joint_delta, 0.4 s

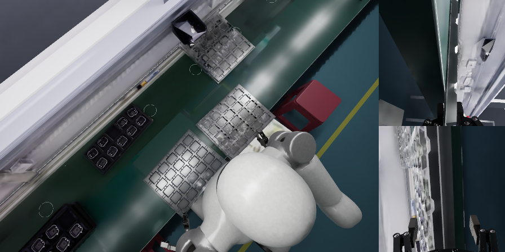R joints -68 -1 13 -85 104 6 57, 48 -368 12, 92 -30 -24, -24 2 -97, 66. L joints 57 24 2 -72 -79 17 -73, 66 222 8, 81 -58 -11, 12 -2 99, 15. Camera 169 75 1142, 17 -18 -97, -72 -69 0

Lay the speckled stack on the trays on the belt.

R496502473497516468510499 L500500500500500500500486
